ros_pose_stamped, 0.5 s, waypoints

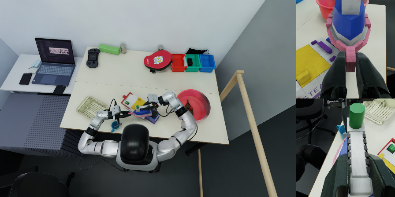R 263 -16 232, -22 84 -50, 97 26 1, 20. L 238 80 173, 25 -94 -24, -97 -26 2, 9. Camera -127 -45 1083, 47 1 -88, 6 -100 2
right_pose: {position: {x: 0.2627, y: -0.0155, z: 0.2320}, orientation: {x: -0.524, y: -0.689, z: -0.308, w: 0.396}}
right_gripper: {position: 0.0201}
left_pose: {position: {x: 0.2379, y: 0.0799, z: 0.1735}, orientation: {x: 0.627, y: -0.474, z: 0.487, w: 0.381}}
left_gripper: {position: 0.0089}

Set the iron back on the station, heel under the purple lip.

right_pose: {position: {x: 0.2624, y: -0.0161, z: 0.2321}, orientation: {x: -0.523, y: -0.688, z: -0.311, w: 0.395}}
right_gripper: {position: 0.0078}
left_pose: {position: {x: 0.2391, y: 0.0759, z: 0.1732}, orientation: {x: 0.627, y: -0.474, z: 0.487, w: 0.381}}
left_gripper: {position: 0.0000}
